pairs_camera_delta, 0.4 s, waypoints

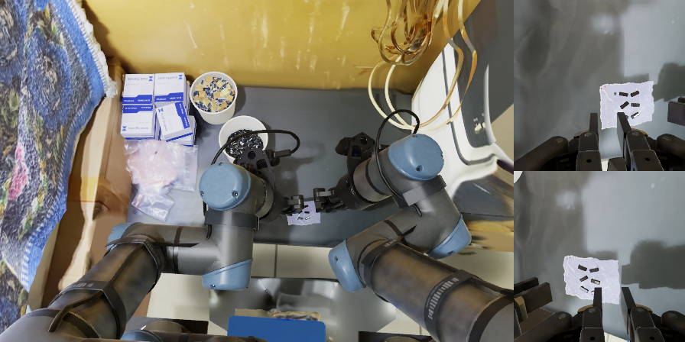R 144 76 991, -36 32 88, 93 7 35, 19. L 56 86 990, 35 21 91, 93 -16 -32, 19. Camera 1014, -2 -32 -95

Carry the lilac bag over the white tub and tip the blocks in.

R: position x=-6 y=+9 z=+26 rotation rx=+0.0 ry=-0.2 rz=-0.6 grip=-1 | L: position x=+12 y=+4 z=+27 rotation rx=-3.9 ry=+2.5 rz=+0.9 grip=-1
